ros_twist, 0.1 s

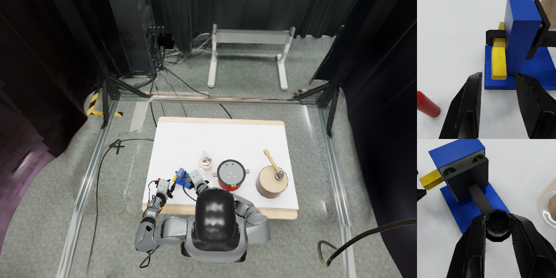R 289 113 98, 64 46 -62, 58 -81 0, 21. L 276 222 80, 84 -36 -41, -40 -92 0, 29. Camera -124 22 1224, 50 1 -87, 2 -100 0

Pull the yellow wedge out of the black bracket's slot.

right_twist: {linear: {x: 0.000, y: 0.000, z: 0.000}, angular: {x: 0.00, y: 0.00, z: 0.00}}
right_gripper: {position: 0.000}
left_twist: {linear: {x: 0.030, y: -0.016, z: -0.010}, angular: {x: 0.00, y: 0.00, z: 0.00}}
left_gripper: {position: 0.030}
